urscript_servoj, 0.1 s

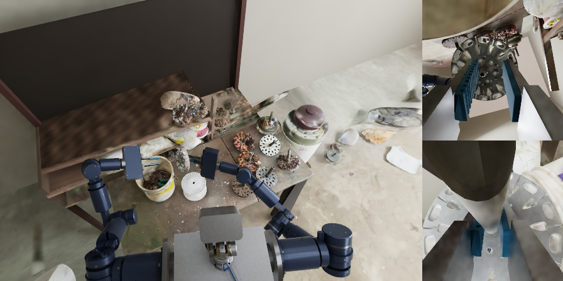R joints 136 -110 52 62 68 -30 -111, 526 113 236, 37 93 0, -42 17 -89, 11. L joints -130 -84 84 -100 -69 105 -118, 506 269 263, 25 -87 -43, 94 10 33, 22. Camera -128 29 1314, 57 -4 -82, -9 -100 -2
servoj([2.3814, -1.9162, 0.9141, 1.0811, 1.1913, -0.5226, -1.9442]) # right
rq_move(224) # right
servoj([-2.2628, -1.4590, 1.4603, -1.7493, -1.1980, 1.8247, -2.0606]) # left
rq_move(193) # left

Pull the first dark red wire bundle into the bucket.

rq_move(255) # right
servoj([-2.2807, -1.5711, 1.4750, -1.6280, -1.1481, 1.6946, -2.1114]) # left
